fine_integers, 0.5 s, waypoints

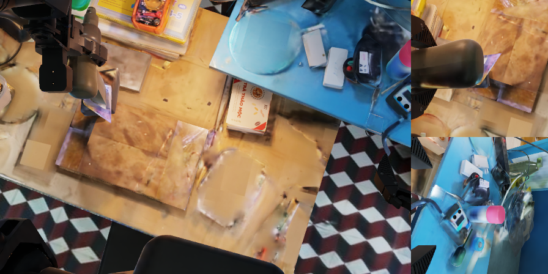R 382 -336 296, 80 22 -56, 29 -96 3, 108. L 417 347 228, 8 -5 -100, -24 97 -6, 57. Camera 157 12 1169, 17 4 -98, 25 -97 0
38215,-33598,29561,-26537,-4098,-14074,10780,41725,34738,22798,-3685,30435,-865,5714

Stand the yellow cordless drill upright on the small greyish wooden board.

38215,-33598,29561,-26537,-4098,-14074,10780,44404,35616,23136,-2248,30443,-982,1683
